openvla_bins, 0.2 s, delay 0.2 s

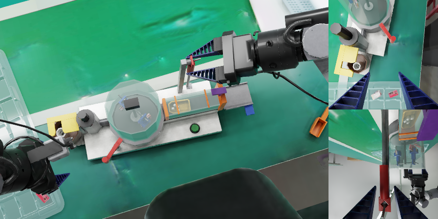R 61 -101 935, -89 13 44, 3 97 -22, 38. L -243 126 959, 42 1 91, 42 89 -20, 59. Camera 1119, 0 -23 -97

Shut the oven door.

161 132 128 154 134 121 90 128 128 128 128 128 128 148
